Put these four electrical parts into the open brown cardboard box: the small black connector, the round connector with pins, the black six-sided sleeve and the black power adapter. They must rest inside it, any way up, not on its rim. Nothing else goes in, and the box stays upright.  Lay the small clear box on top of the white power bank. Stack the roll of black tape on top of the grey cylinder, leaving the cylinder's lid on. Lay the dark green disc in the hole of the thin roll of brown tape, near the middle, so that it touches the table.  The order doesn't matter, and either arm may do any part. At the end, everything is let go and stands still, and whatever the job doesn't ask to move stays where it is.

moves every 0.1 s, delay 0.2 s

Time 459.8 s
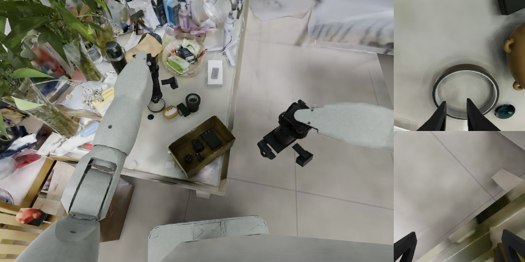C565 R569667310500600500418501443089e660577263 L458682372498600502522502403022e443631264 E494563

L498500501
hold
hold
hold
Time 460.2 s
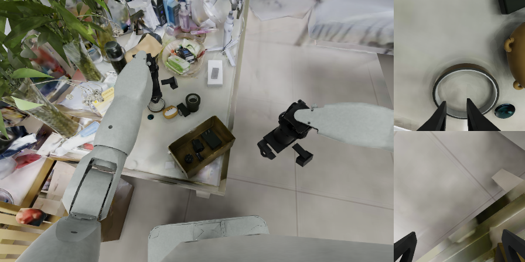C565 R569667310500600500418501443089e660577263 L457681372498600502523502403022e443631265 E494563

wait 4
L500502506499503503500
L500502512498505506500
L501501514498506507500
L503497516498505506500
L502498513499504505500
L501499510499503504500e498490513
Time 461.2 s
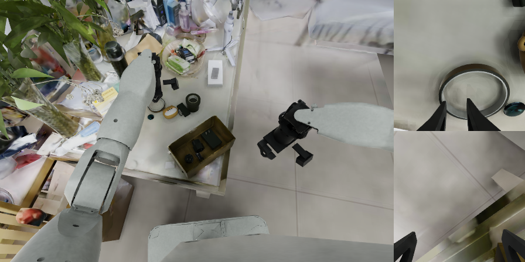C565 R569667310500600500418501443089e660577263 L456682377489599498515500401022e445627270 E494563

L500501505e496494507
L497502502
L494501501
L495503500
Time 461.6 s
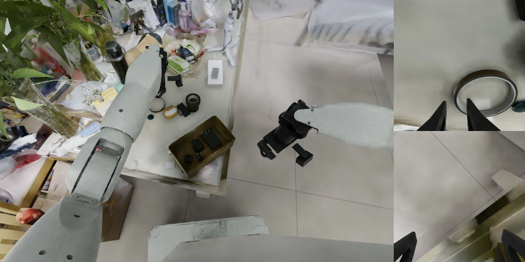C565 R569667310500600500418501443089e660577263 L458680379487599498511500401022e446624274 E494563

L496503500
L497503500
L497503500
L498502500
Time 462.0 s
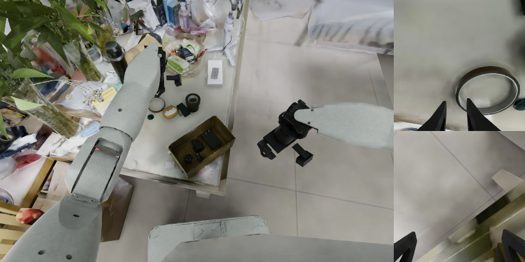C565 R569667310500600500418501443089e660577263 L458681379486599498512500401022e445624274 E494563

hold
L500502500
L500502500
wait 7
L500506500
L500510501
L501511500
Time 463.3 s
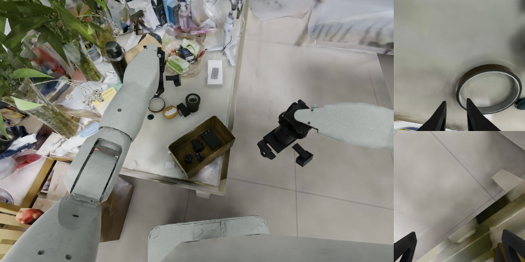C565 R569667310500600500418501443089e660577263 L456682380486599499512500401022e445624274 E494563

L502510500
L505506500
L506505500
L505503500500501499495e497500501
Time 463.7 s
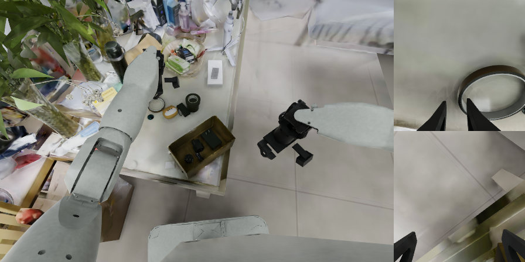C565 R569667310500600500418501443089e660577263 L455684380485599498513500401022e445624274 E494563

L504503500500501499495e496500501
L501501500500501500492
L498500501500500500493
L499500501500500500494
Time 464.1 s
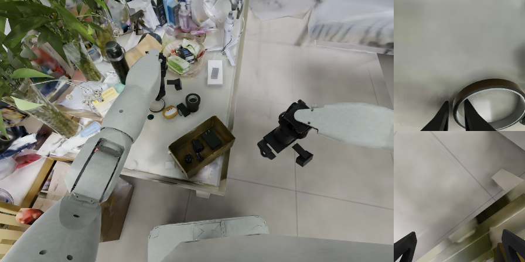C565 R569667310500600500418501443089e660577263 L457686378486599498512499401014e445624274 E494563

L500500501500500500495
L500500501500500500495
L500501500500500500495
L500501500500500500495
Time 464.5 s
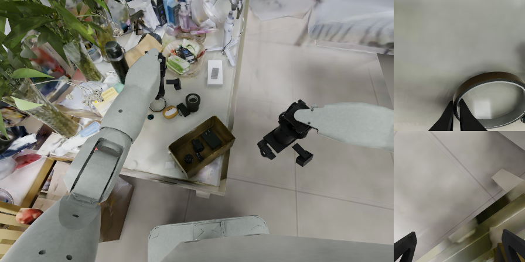C565 R569667310500600500418501443089e660577263 L457686379486599498512500401007e445624274 E494563

L500502500500500500506
L500499500
L500497500
L500494500
L500491500
L500493501
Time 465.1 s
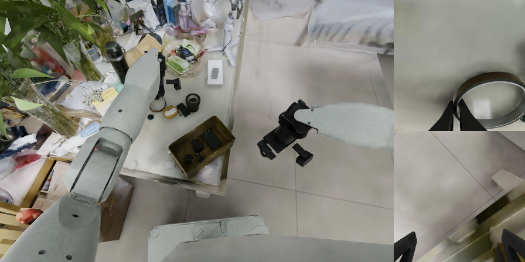C565 R569667310500600500418501443089e660577263 L457685378486599497512499401007e445624274 E494563

L500498501
hold
hold
hold
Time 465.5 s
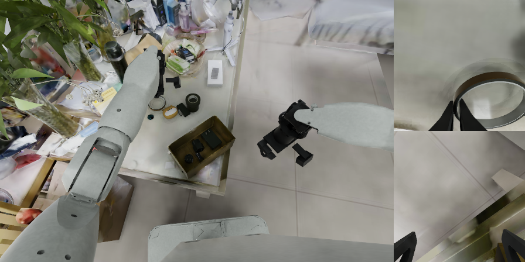C565 R569667310500600500418501443089e660577263 L457683379486599498512499401007e443624273 E494563

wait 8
L494502492
L489502484
L486503478
L486509472
L491509474
L495507479e478506483
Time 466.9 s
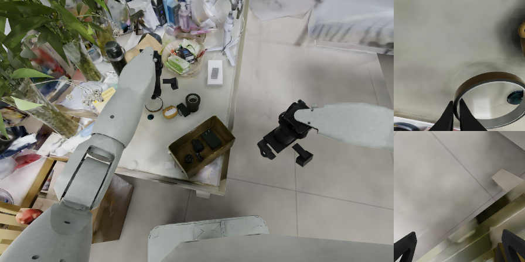C565 R569667310500600500418501443089e660577263 L453682372486599499512500401007e438627268 E494563

L498505485e480502489
L495501490
L496499497
hold
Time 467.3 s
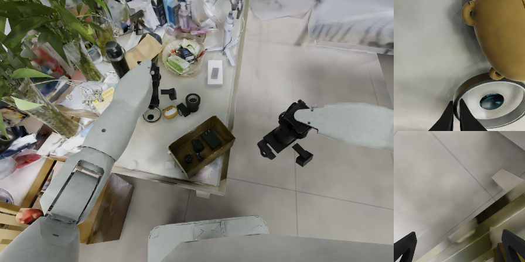C565 R569667310500600500418501443089e660577263 L451684365485599498512500401007e431630262 E494563

L501502499
L502502500
L502502500
L501502500
L501502500
L501502500
L500502500
L500502500
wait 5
L502504499
L505506499
L504506499
L504507500e495498502
L502506500e492497502
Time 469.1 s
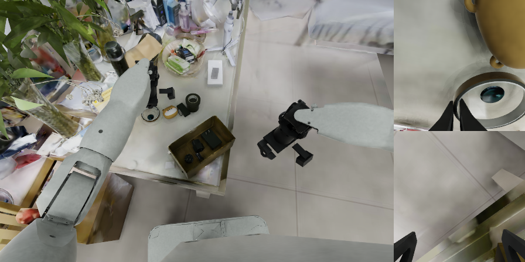C565 R569667310500600500418501443089e660577263 L453684365486599499512500401007e430629261 E494563

L497505499
L493501502501499501514
L494501502500500501513
L496501500500500500508
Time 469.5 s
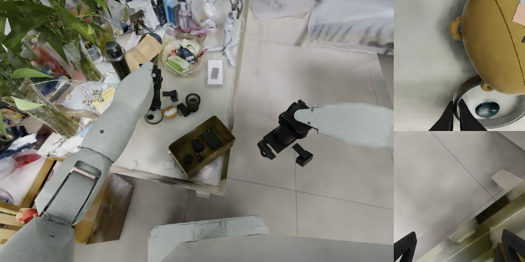C565 R569667310500600500418501443089e660577263 L454686364487599498511499401011e430629262 E494563

L497501501
L498502500
hold
hold
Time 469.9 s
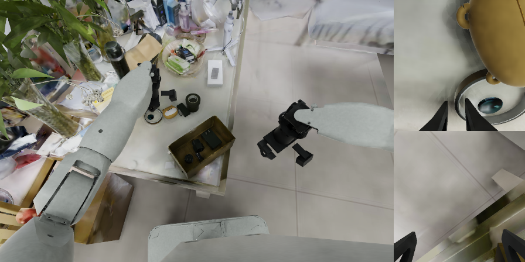C565 R569667310500600500418501443089e660577263 L453686364486599498512500401019e429629262 E494563

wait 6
L500501500500500500495
L500501500500500500495
L500502500500500500493
L500502500500500500495
L500501500500500500495
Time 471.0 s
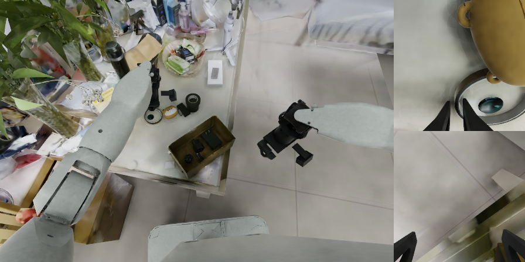C565 R569667310500600500418501443089e660577263 L453686364487599498512500401009e429629262 E494563

L500501500500500500495
L500502500500500500495
L500502499500500500495
L500501500500500500495
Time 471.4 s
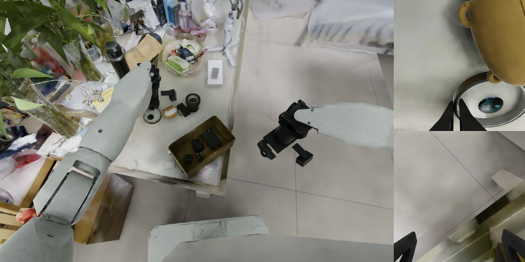C565 R569667310500600500418501443089e660577263 L453686364487599498512500401006e429629262 E494563

L500501500500500501506
L499501500
L498502500
L496502499
L496501499e490496501
L497502499e491496502
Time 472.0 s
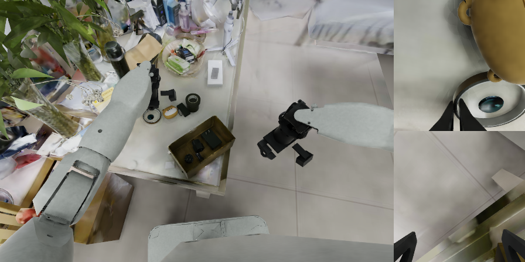C565 R569667310500600500418501443089e660577263 L452686364486599498512500401006e428628262 E494563

L497501499
hold
hold
L501502500
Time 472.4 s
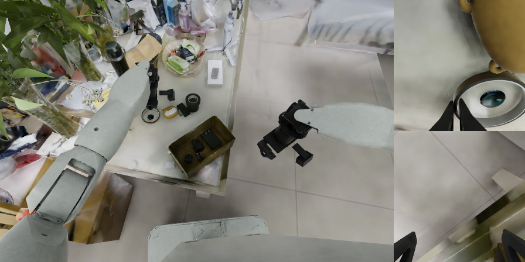C565 R569667310500600500418501443089e660577263 L451685365486599498511500401006e426627262 E494563

L501502500
hold
hold
hold
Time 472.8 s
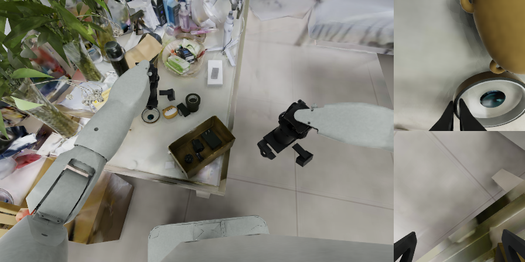C565 R569667310500600500418501443089e660577263 L451685365486599498512500401006e426627262 E494563

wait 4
L500502500500500500514
L500502500500500500513
L500501500500500500508
hold
hold
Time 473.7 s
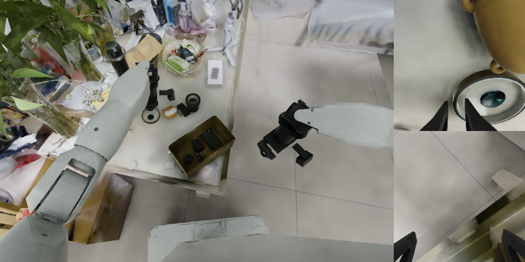C565 R569667310500600500418501443089e660577263 L451685365486599498512500401018e426627262 E494563

hold
L500502500
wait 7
L500495500500500501500
L500489500499500503500
L505480500499500504500
L508473501500500505500e487486511
L519466501501501505527e487483515
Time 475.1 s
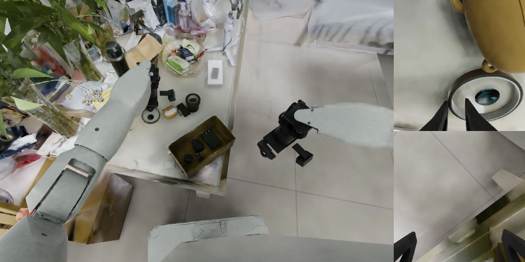C565 R569667310500600500418501443089e660577263 L452683363482598495512498401018e425625264 E494563

L526462499501500505527
L528466500502500503540
L527469500501501501528
L514476503501500500534e485469520
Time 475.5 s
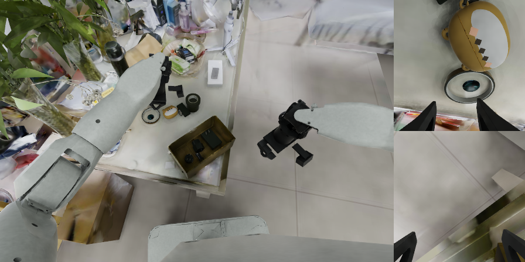C565 R569667310500600500418501443089e660577263 L463672360476597496512498401056e421618270 E494563

L507482504502499500521e490479514
L502491503501499500511
hold
L500505497
